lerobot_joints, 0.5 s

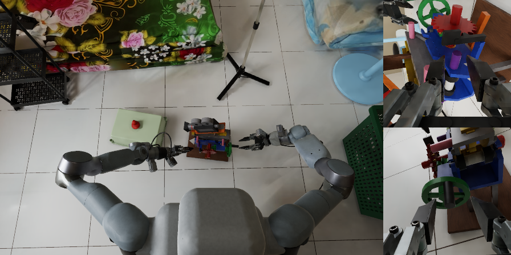R joints -12 39 -63 52 61 22 -70, 415 -216 188, -4 88 -48, 96 -10 -26, 44. L joints 2 -40 93 -82 44 -15 -33, 385 53 192, 20 -89 -41, -10 40 -91, 25. Camera 59 51 1515, 32 0 -95, 0 -100 0
{"right_j1.pos": -12.5, "right_j2.pos": 39.3, "right_j3.pos": -63.3, "right_j4.pos": 51.9, "right_j5.pos": 61.0, "right_j6.pos": 21.8, "right_j7.pos": -70.1, "right_grip.pos": 43, "left_j1.pos": 1.7, "left_j2.pos": -40.0, "left_j3.pos": 92.6, "left_j4.pos": -82.4, "left_j5.pos": 44.0, "left_j6.pos": -14.5, "left_j7.pos": -32.8, "left_grip.pos": 24}

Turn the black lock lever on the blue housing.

{"right_j1.pos": -12.0, "right_j2.pos": 38.1, "right_j3.pos": -63.0, "right_j4.pos": 51.1, "right_j5.pos": 61.5, "right_j6.pos": 22.0, "right_j7.pos": -72.1, "right_grip.pos": 44, "left_j1.pos": 0.3, "left_j2.pos": -37.5, "left_j3.pos": 93.0, "left_j4.pos": -83.0, "left_j5.pos": 44.8, "left_j6.pos": -15.9, "left_j7.pos": -33.0, "left_grip.pos": 25}
